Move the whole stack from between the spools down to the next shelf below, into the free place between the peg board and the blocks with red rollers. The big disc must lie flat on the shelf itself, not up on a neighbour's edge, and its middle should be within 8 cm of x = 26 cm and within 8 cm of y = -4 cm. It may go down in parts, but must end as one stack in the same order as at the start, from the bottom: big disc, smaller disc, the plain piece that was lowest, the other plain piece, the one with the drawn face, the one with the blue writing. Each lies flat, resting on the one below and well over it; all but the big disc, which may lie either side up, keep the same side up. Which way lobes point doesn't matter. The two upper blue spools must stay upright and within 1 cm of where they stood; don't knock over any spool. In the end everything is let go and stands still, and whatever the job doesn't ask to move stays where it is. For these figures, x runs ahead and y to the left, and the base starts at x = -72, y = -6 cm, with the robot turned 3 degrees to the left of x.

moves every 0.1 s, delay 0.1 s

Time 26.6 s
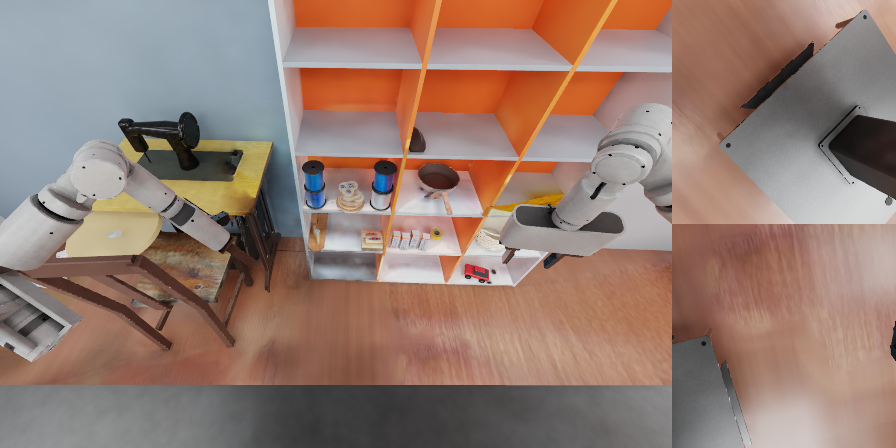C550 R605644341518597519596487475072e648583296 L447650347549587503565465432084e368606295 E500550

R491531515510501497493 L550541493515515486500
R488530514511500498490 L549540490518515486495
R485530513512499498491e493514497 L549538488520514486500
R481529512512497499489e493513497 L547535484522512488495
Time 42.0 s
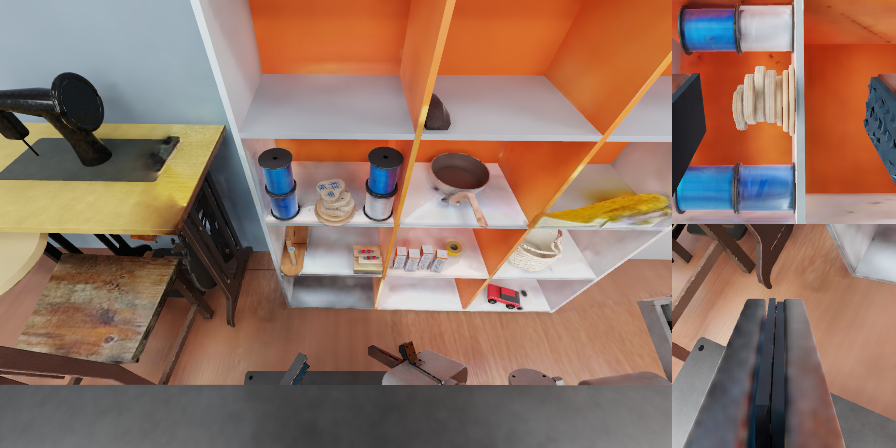C550 R519677303435555553576546545000e635617276 L482660293549500587499600500052e411618178 E500550

B518497499
B518496499
B519496500
B519496499
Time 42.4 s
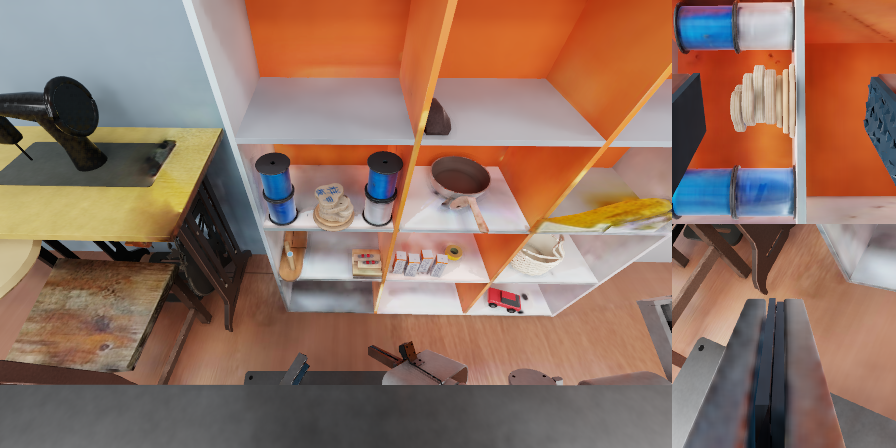C550 R519677303435555553576546545000e635617276 L482660293549500587499600500052e411618178 E500550

B519496499
B519496499
B518496499
B518497499
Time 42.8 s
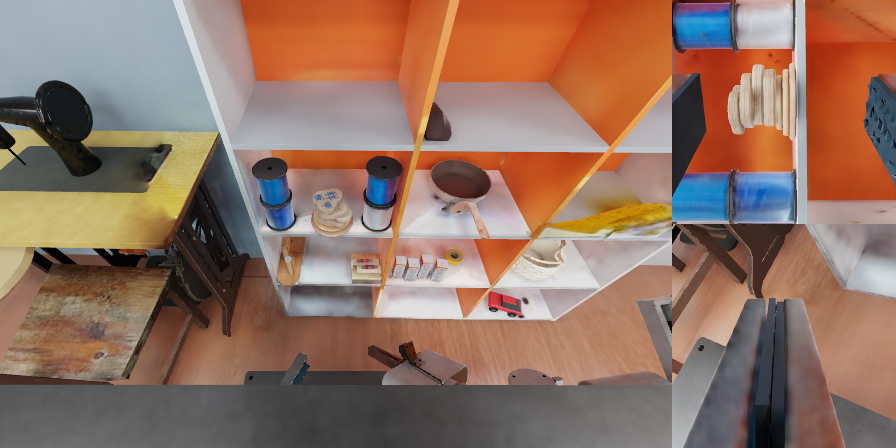C550 R519677303435555553576546545000e635617276 L482660293549500587499600500052e411618178 E500550

B518497499
B519497499
B519496499
B519496499
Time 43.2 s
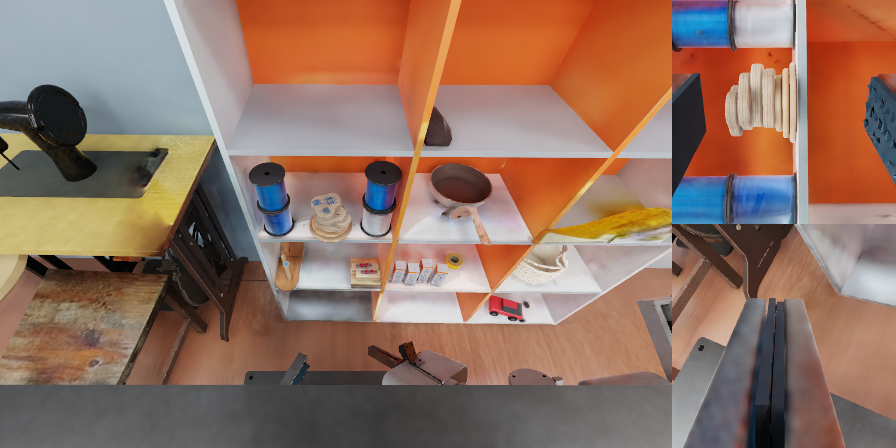C550 R519677303435555553576546545000e635617276 L482660293549500587499600500052e411618178 E500550

B519496499
B519496499
B519497500
B519497500
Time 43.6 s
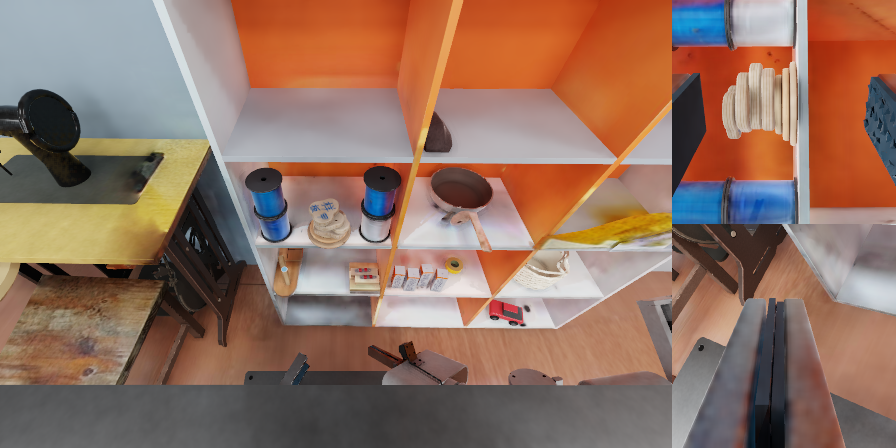C550 R519677303435555553576546545000e635617276 L482660293549500587499600500052e411618178 E500550

B518497499
B518496499
B518496499
B519496499
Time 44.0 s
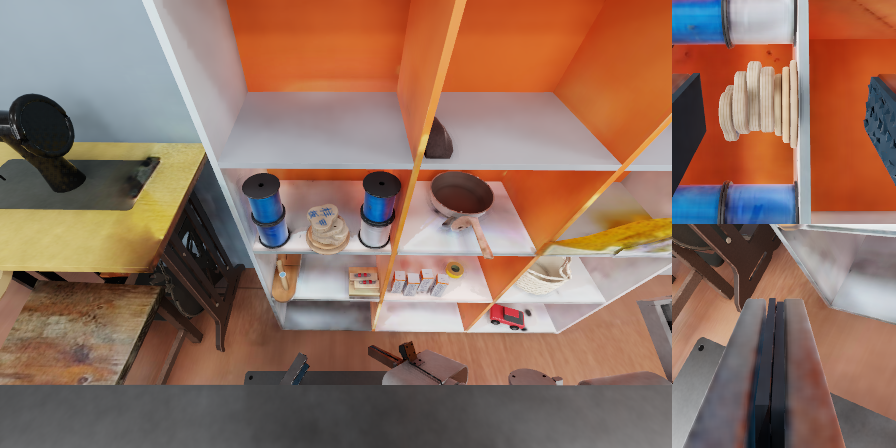C550 R519677303435555553576546545000e635617276 L482660293549500587499600500052e411618178 E500550

B519496499
B519496499
B519496499
B519496499
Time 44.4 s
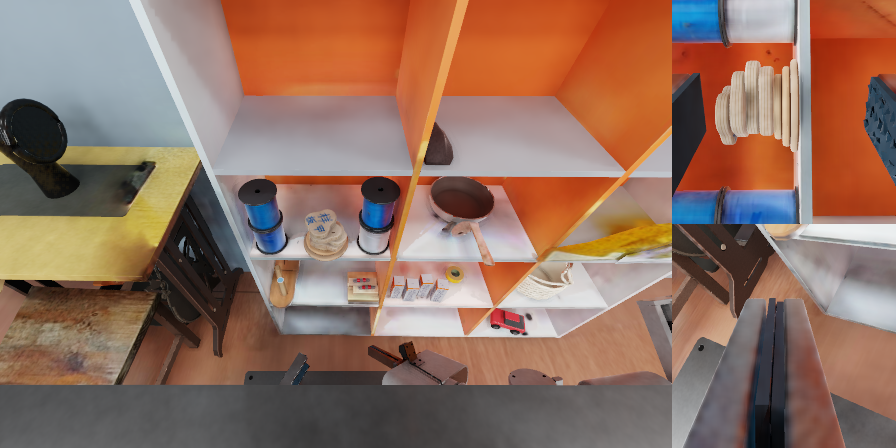C550 R519677303435555553576546545000e635617276 L482660293549500587499600500052e411618178 E500550

B519497499
B518497499
B518497499
B518496500
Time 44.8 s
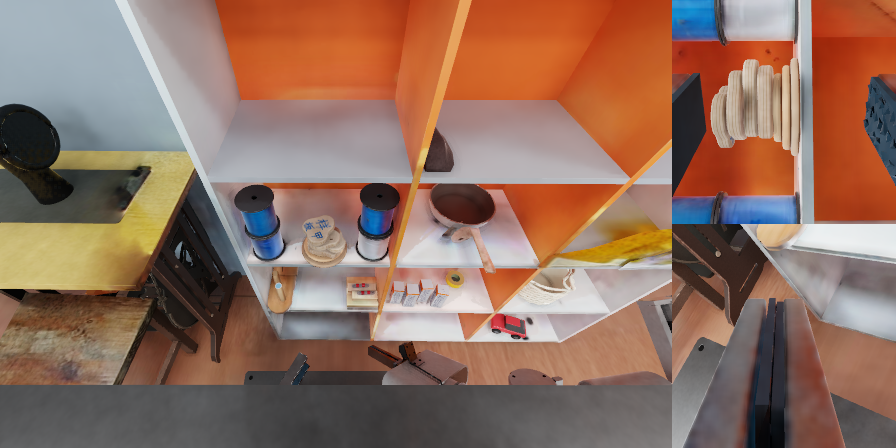C550 R519677303435555553576546545000e635617276 L482660293549500587499600500052e411618178 E500550

B519496499
B519496499
B519496499
B519496499
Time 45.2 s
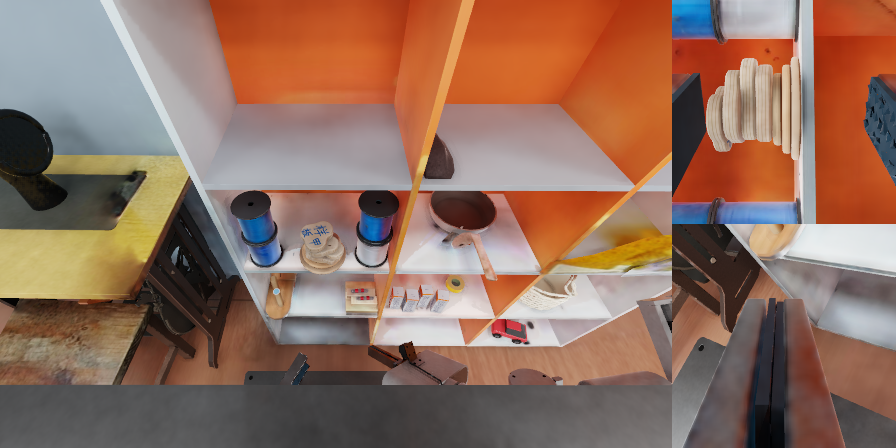C550 R519677303435555553576546545000e635617276 L482660293549500587499600500052e411618178 E500550

B519497499
B519497499
B518497499
B518496500
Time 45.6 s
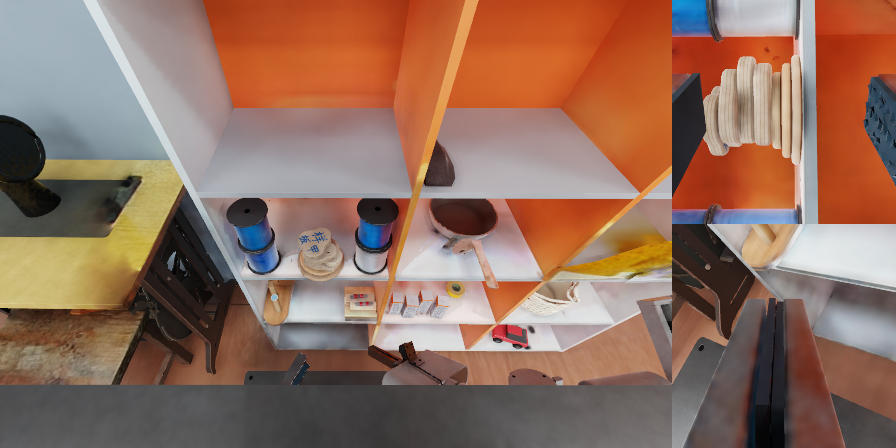C550 R519677303435555553576546545000e635617276 L482660293549500587499600500052e411618178 E500550

B518496499
B519496499
B519496499
B519496499
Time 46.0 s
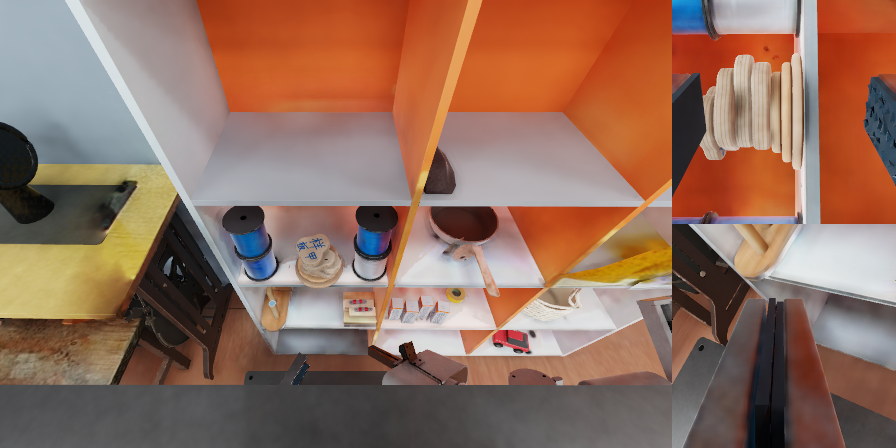C550 R519677303435555553576546545000e635617276 L482660293549500587499600500052e411618178 E500550

B519496499
B519497499
B519497499
B519497499
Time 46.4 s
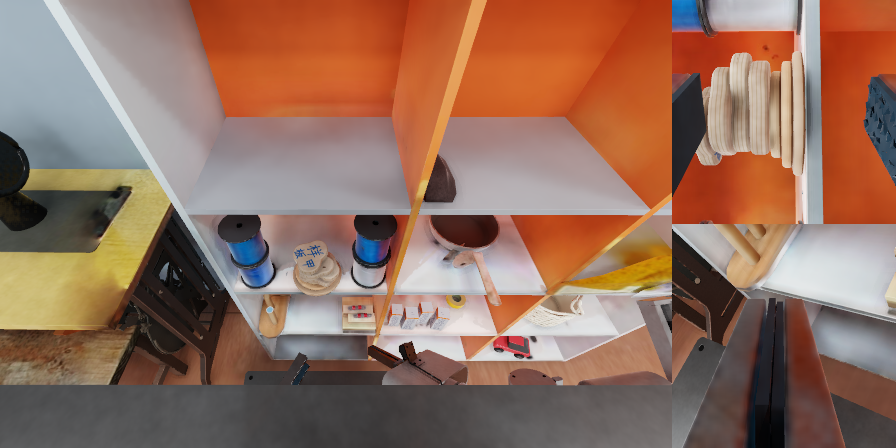C550 R519677303435555553576546545000e635617276 L482660293549500587499600500052e411618178 E500550

B518496500
B518496499
B513497499
B509498500
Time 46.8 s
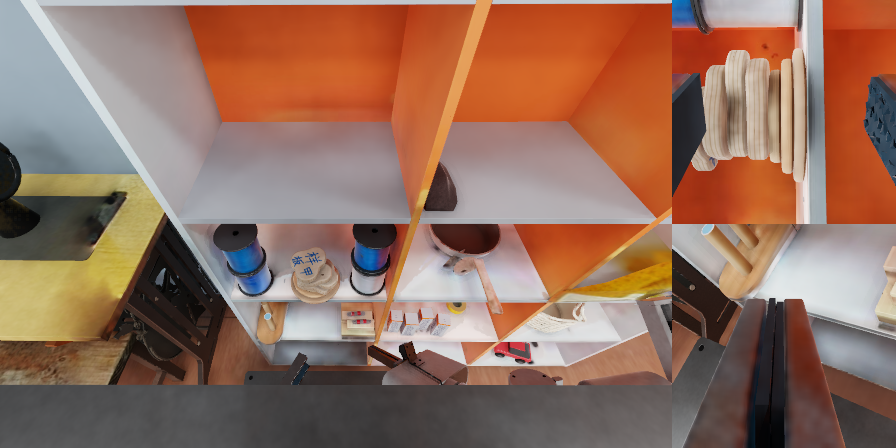C550 R519677303435555553576546545000e635617276 L482660293549500587499600500052e411618177 E500550

hold
hold
hold
hold
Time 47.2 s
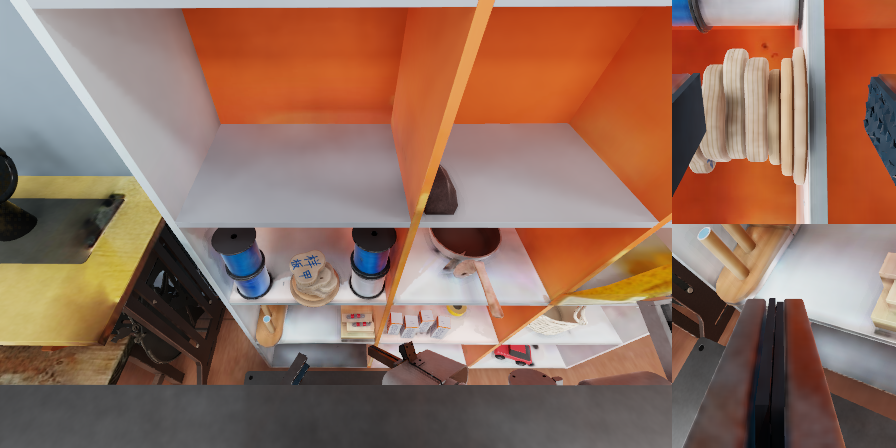C550 R519677303435555553576546545000e635617276 L482660293549500587499600500052e411619178 E500550

hold
L500501504
L500502509
L500502516
L500502521500501500500
L501502522e494515516
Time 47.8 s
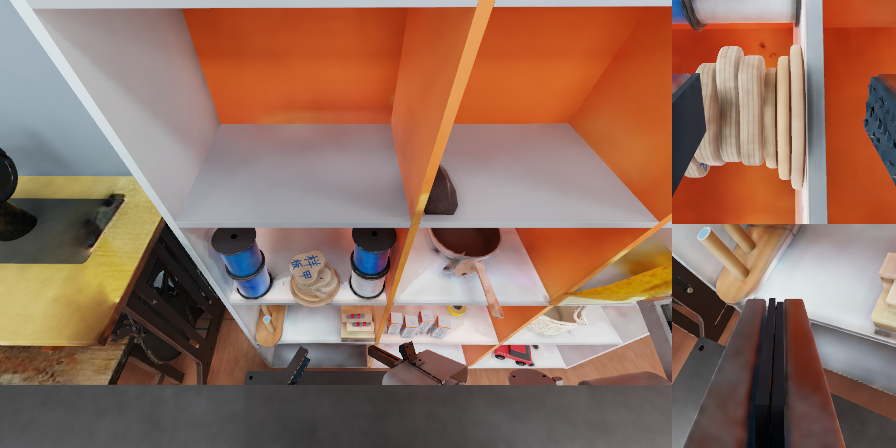C550 R519677303435555553576546545000e635617276 L483661298549500587499600500052e411621181 E500550

L501502523e495514517
L501501517
L501500512
L501500506
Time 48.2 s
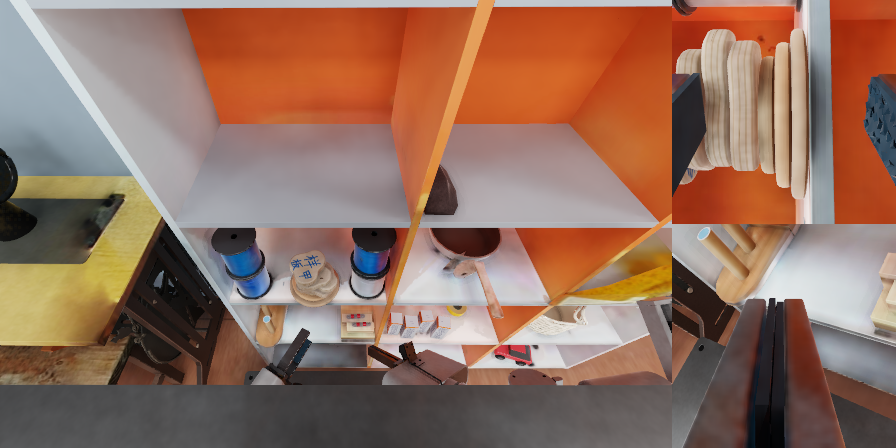C550 R519677303435555553576546545000e635617276 L483661306550500587499600500052e411625186 E500550

hold
hold
hold
L498507501500500500509
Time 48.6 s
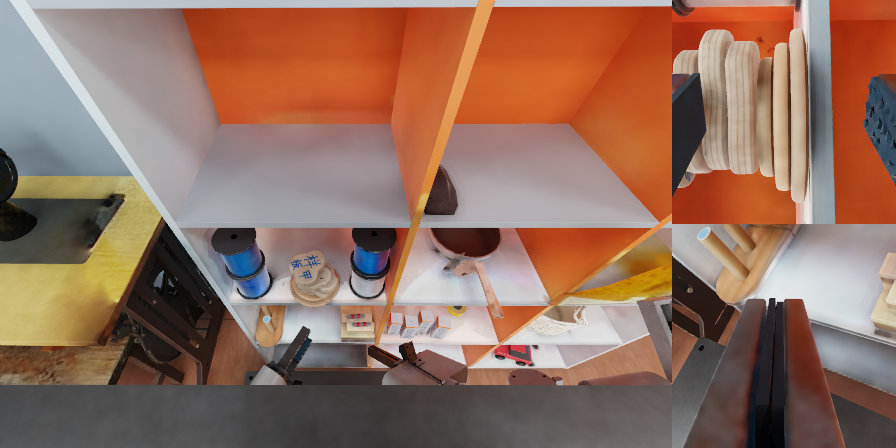C550 R519677303435555553576546545000e635617276 L483661306550500587499600501052e410626188 E500550

L496513503500500500509
L493514506499500500507
L491514507
L490512510
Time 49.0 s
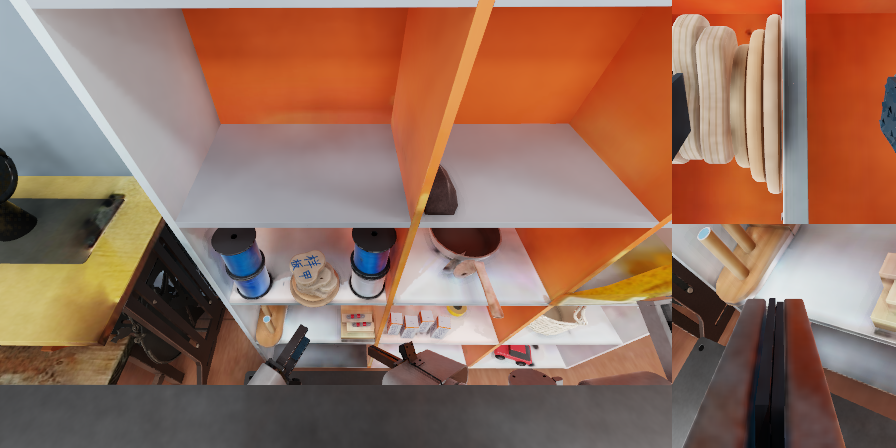C550 R519677303435555553576546545000e635617276 L480667309549501587499600499063e409628191 E500550

L490509514499500500500e489509513
L491504518
L493501518
L494500518499500501500
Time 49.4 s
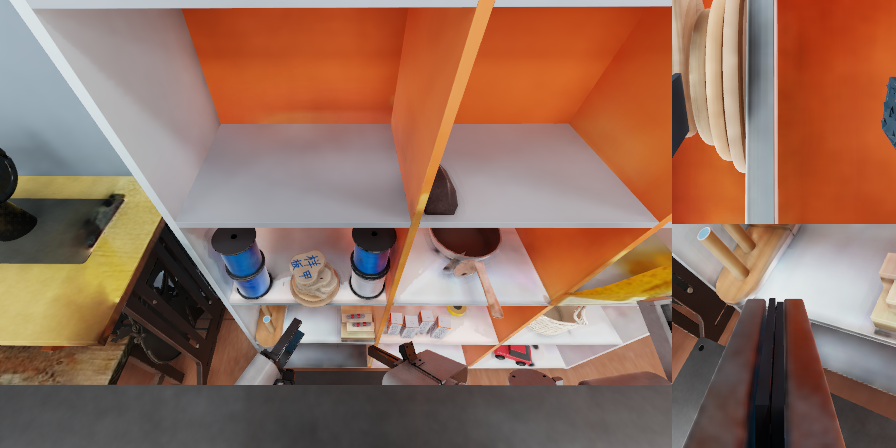C550 R519677303435555553576546545000e635617276 L477669315549502587499600499063e406631196 E500550

L496501518
L499500517
L502500516
L504500514
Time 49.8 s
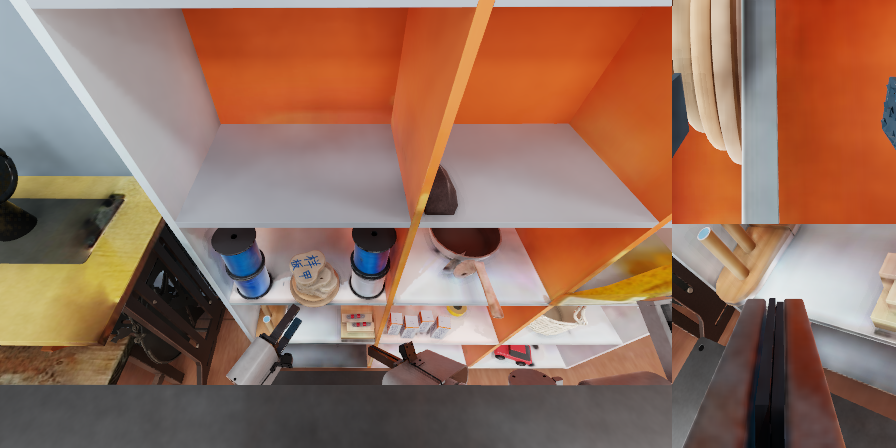C550 R519677303435555553576546545000e635617276 L476669323550503587498600498063e406633200 E500550

L506500512
L506500510
L505500508
L504501507
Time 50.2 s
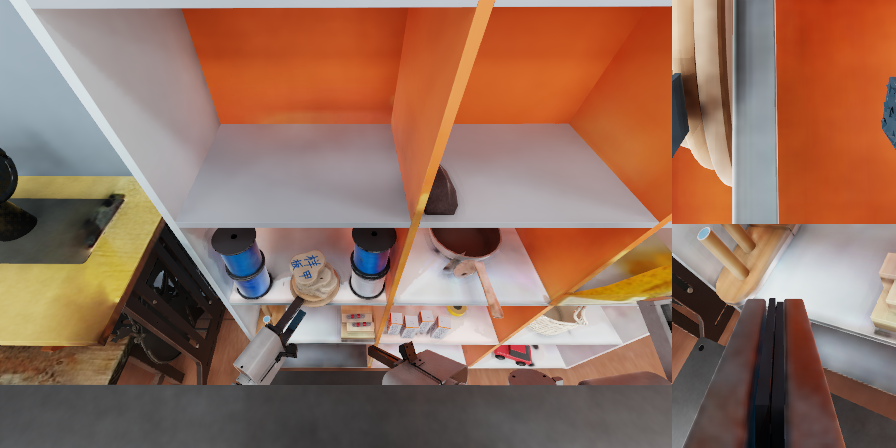C550 R519677303435555553576546545000e635617276 L478669327550503587498600498063e408635204 E500550

L503501506
L502502504e496503505
L501503502e494503505
L501504501
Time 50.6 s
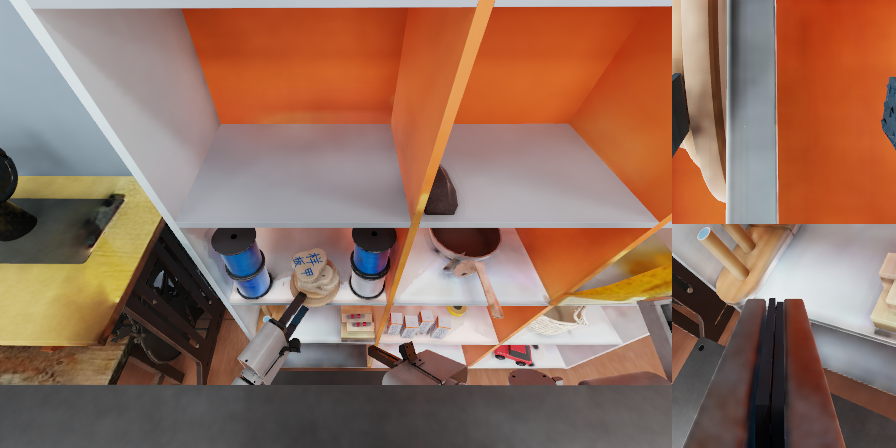C550 R519677303435555553576546545000e635617276 L479669329549503587499600497063e408636206 E500550

L500506500
L499506500
L499505499
L500505499
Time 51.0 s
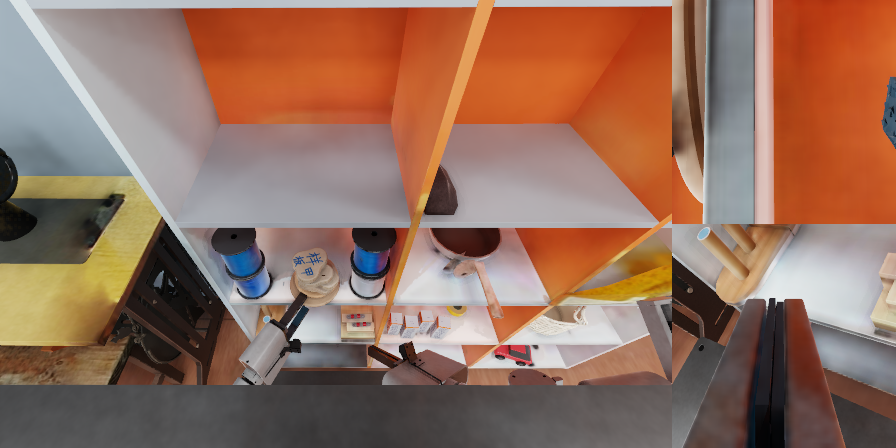C550 R519677303435555553576546545000e635617276 L479670329549502587499600499064e408636207 E500550

L500504499
L500503500
L500502500
hold
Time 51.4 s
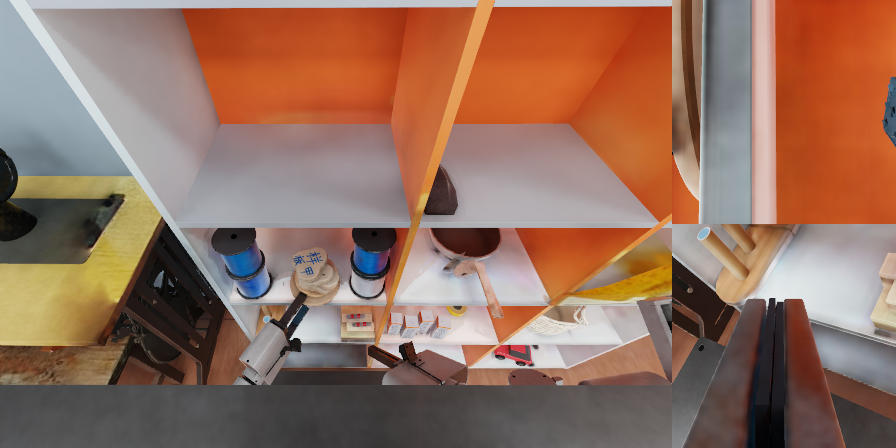C550 R519677303435555553576546545000e635617276 L479670330549501587499600499064e408637208 E500550

L500502499
L500502499
L500502500
hold
L500502499
L500503498
L499503498
L498503496
L497503494
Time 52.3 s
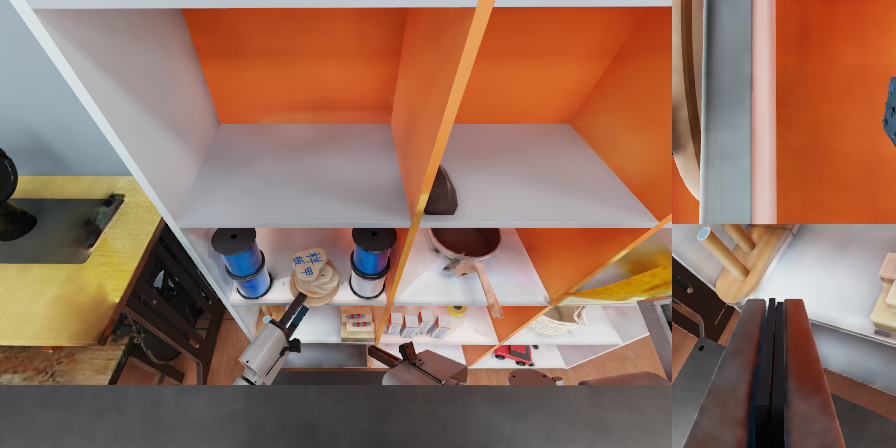C550 R519677303435555553576546545000e635617276 L478670329549501587499600500064e407636207 E500550

L496502493
L496502492
L496502491
L496502491
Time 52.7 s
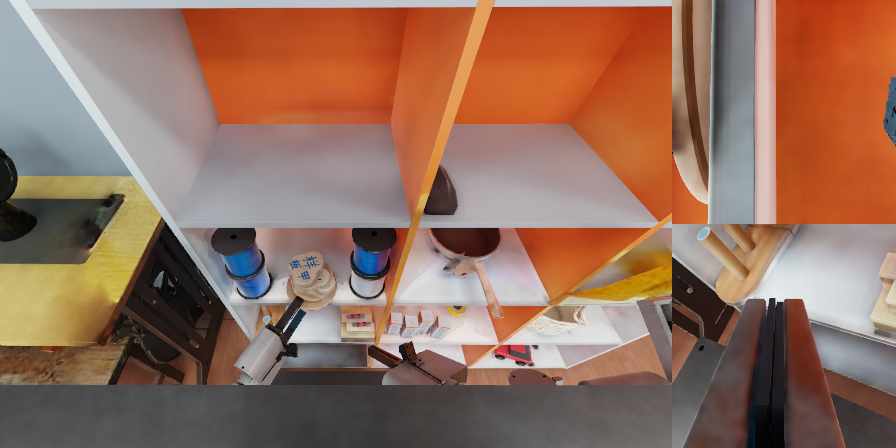C550 R519677303435555553576546545000e635617276 L477670326549501587499600499064e405636205 E500550

L497502492
L497502493
L498502495e493500498
L499501497
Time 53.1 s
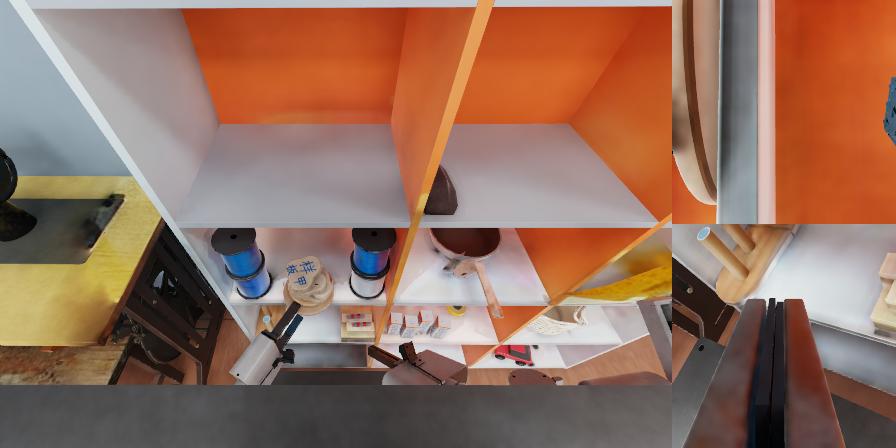C550 R519677303435555553576546545000e635617276 L475670323549501587499600499064e404635203 E500550

L500495499499500500493
L500490500500500499493
L501488501501500499480
L501488502502500499482
